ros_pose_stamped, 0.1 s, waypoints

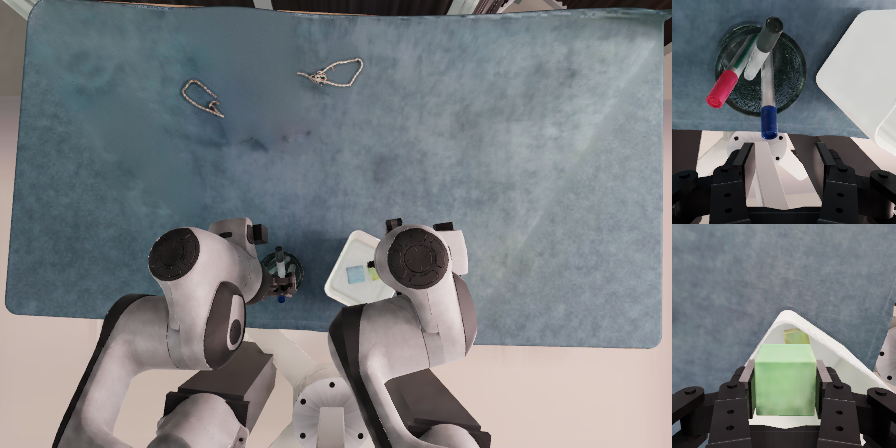R 386 -80 220, 1 -3 -100, -97 -26 0, 33. L 305 124 194, -15 -29 -95, 25 -94 25, 39. Camera 365 20 1170, 8 1 -100, 12 -99 0
right_pose: {position: {x: 0.3864, y: -0.0804, z: 0.2201}, orientation: {x: 0.793, y: -0.609, z: 0.013, w: 0.010}}
right_gripper: {position: 0.0329}
left_pose: {position: {x: 0.3053, y: 0.1244, z: 0.1944}, orientation: {x: 0.980, y: 0.113, z: -0.093, w: 0.136}}
left_gripper: {position: 0.0394}

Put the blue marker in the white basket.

right_pose: {position: {x: 0.3723, y: -0.0640, z: 0.2201}, orientation: {x: 0.804, y: -0.594, z: 0.013, w: 0.009}}
right_gripper: {position: 0.0000}
left_pose: {position: {x: 0.3019, y: 0.1361, z: 0.1904}, orientation: {x: 0.973, y: 0.156, z: -0.095, w: 0.144}}
left_gripper: {position: 0.0396}
